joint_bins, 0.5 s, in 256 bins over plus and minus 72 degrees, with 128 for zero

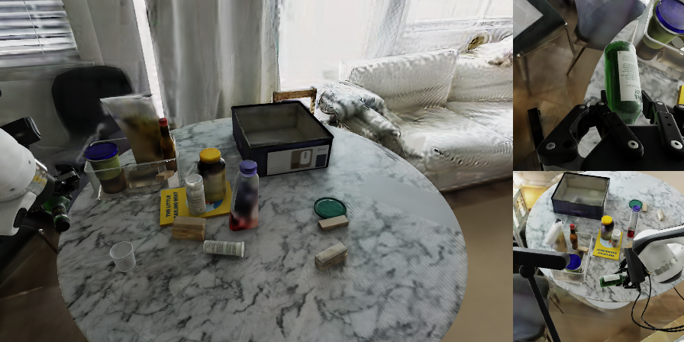R joints 29 -19 -19 -166 83 158 37, 386 116 142, 35 54 -76, 93 -32 20, 47. Camera 224 -512 566, 67 47 -57, 58 -82 1

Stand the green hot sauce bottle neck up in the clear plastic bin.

127 138 121 145 111 117 80 20
